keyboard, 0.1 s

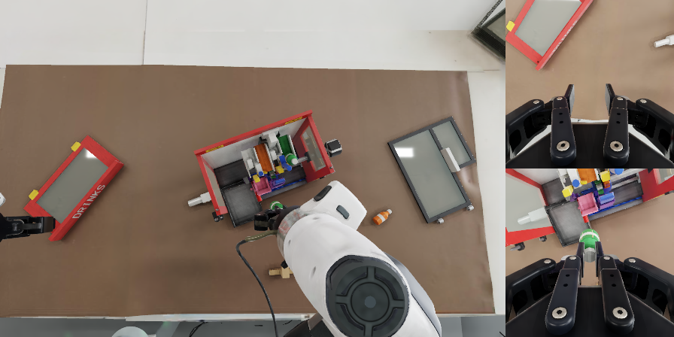R 69 576 -5, -10 97 21, 99 10 3, 14. L -399 549 -30, -1 100 0, 100 1 6, 41. Camera 890, 2 99 14, 100 -2 0

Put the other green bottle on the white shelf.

R> d5 r3 w9 i1 x14
